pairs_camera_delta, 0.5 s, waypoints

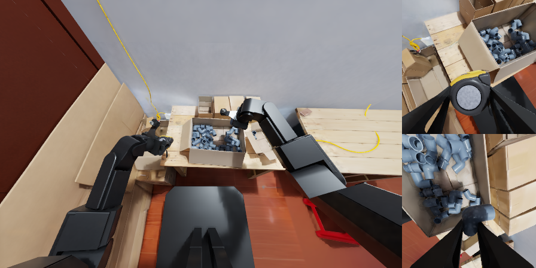R 192 -51 605, 1 28 96, 32 -91 26, 25. L -185 38 550, 35 -3 94, 87 38 -32, 67. Base. Camera 670, 0 -50 -87

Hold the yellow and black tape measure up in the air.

R: position x=+71 y=+21 z=+0 rotation rx=-0.6 ry=+5.1 rz=+25.3 grip=-15 | L: position x=+52 y=-33 z=-9 rotation rx=+9.7 ry=+11.1 rz=+6.1 grip=-22
